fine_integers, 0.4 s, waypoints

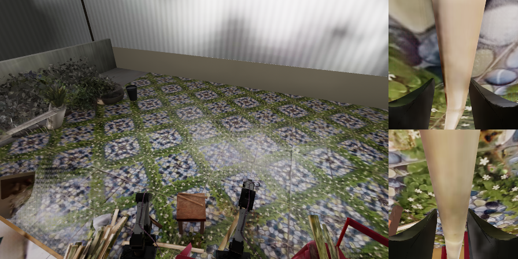R 414 -436 196, -3 1 -100, -51 -86 0, 38. L 157 282 13, 0 0 -100, 100 1 0, 43. Camera -566 -86 1649, 82 5 -57, 6 -100 0
41412,-43564,19555,-30247,8274,482,3837,15737,28194,1258,22053,22294,-4,4323

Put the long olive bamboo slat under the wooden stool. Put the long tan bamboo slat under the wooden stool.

41436,-43593,19558,-30240,8206,533,0,15580,28226,3326,22248,22478,-166,0
